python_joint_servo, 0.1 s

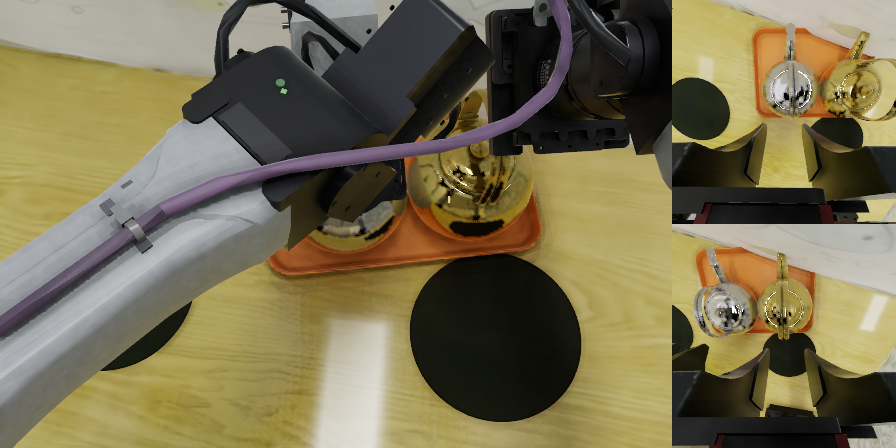R joints 10 99 97 -58 -3 1, 388 -150 214, 48 14 -87, 19 -98 -5, 46. L joints -41 104 97 -58 -28 -47, 351 4 188, 58 11 -81, 21 -98 1, 47. Camera 100 -23 699, 37 4 -93, 10 -100 0
right.servo_j([0.182, 1.726, 1.689, -1.020, -0.044, 0.013])
right.gripper.move(0.046)
left.servo_j([-0.711, 1.819, 1.690, -1.007, -0.481, -0.814])
left.gripper.move(0.047)

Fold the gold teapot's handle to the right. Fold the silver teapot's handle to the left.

right.servo_j([0.197, 1.755, 1.684, -0.983, -0.032, 0.014])
left.servo_j([-0.729, 1.855, 1.691, -0.977, -0.522, -0.849])
left.gripper.move(0.046)
